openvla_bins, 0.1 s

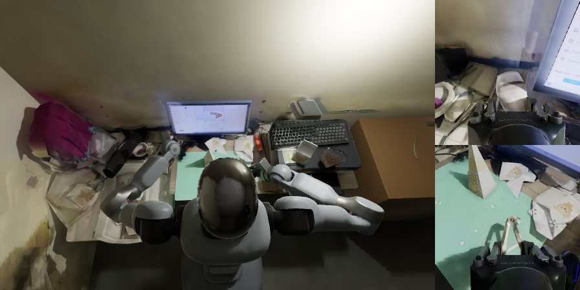R 163 144 1347, -42 1 91, 72 -61 34, 39. L -300 -33 1474, -21 -20 96, 95 -28 15, 51. Camera 1406, 0 -47 -88

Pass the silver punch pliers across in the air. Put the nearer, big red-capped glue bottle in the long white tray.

107 126 118 128 119 112 57 119 129 110 128 128 128 87
